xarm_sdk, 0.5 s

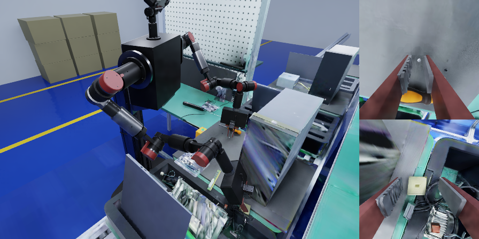R 605 -336 153, 53 -2 -85, -3 -100 0, 53. L 467 97 133, -1 -14 -99, -100 3 1, 17. Base. Camera 537 -851 857, -32 76 -56, 92 39 0
right.set_servo_cartesian([605.3, -336.5, 152.7, -180.0, -31.7, -1.9])
right.set_gripper_position(646)
left.set_servo_cartesian([466.5, 97.5, 133.5, 179.6, -8.2, -91.6])
left.set_gripper_position(203)
base.move(0.0, 0.0, 0.0)

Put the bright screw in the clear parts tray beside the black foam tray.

right.set_servo_cartesian([605.3, -336.6, 152.7, -180.0, -31.7, -1.8])
right.set_gripper_position(635)
left.set_servo_cartesian([467.0, 97.1, 124.0, 179.5, -8.1, -91.5])
left.set_gripper_position(199)
